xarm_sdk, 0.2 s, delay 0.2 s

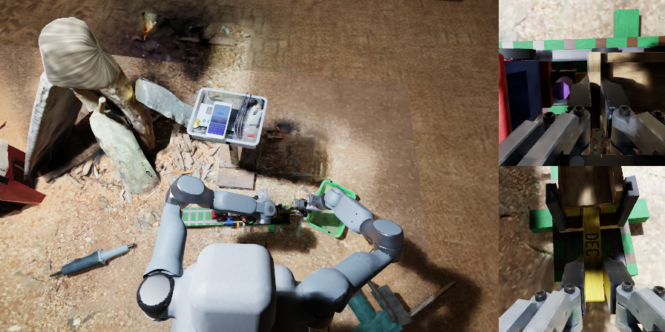R 402 -227 102, -2 60 -80, 100 0 -3, 15. L 405 -80 122, 24 1 -97, 3 -100 0, 8. Camera 25 -30 1568, 40 1 -92, 3 -100 0
right.set_servo_cartesian([402.4, -227.1, 101.8, -177.7, -36.7, 88.4])
right.set_gripper_position(126)
left.set_servo_cartesian([404.5, -80.2, 122.2, 179.9, -13.9, 1.8])
left.set_gripper_position(68)

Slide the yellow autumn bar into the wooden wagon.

right.set_servo_cartesian([404.3, -219.8, 102.3, -177.7, -37.7, 89.9])
right.set_gripper_position(104)
left.set_servo_cartesian([404.5, -80.5, 122.2, 179.9, -13.9, 1.8])
left.set_gripper_position(0)
